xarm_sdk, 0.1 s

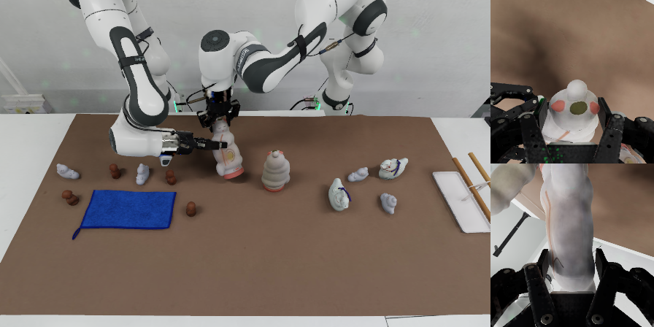R 407 -105 139, -33 84 -43, -63 -54 -56, 58. L 362 -108 182, -14 -3 -99, -40 91 3, 62. Camera 1036 -40 875, -59 2 -80, 1 100 2
right.set_servo_cartesian([406.7, -105.1, 139.2, -127.6, 44.7, -7.0])
right.set_gripper_position(563)
left.set_servo_cartesian([362.3, -107.6, 181.5, 178.5, -7.9, -156.0])
left.set_gripper_position(600)

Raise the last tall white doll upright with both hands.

right.set_servo_cartesian([386.4, -85.6, 149.8, -138.5, 56.8, -9.9])
right.set_gripper_position(178)
left.set_servo_cartesian([354.5, -94.4, 196.9, 179.8, -21.4, -151.8])
left.set_gripper_position(234)
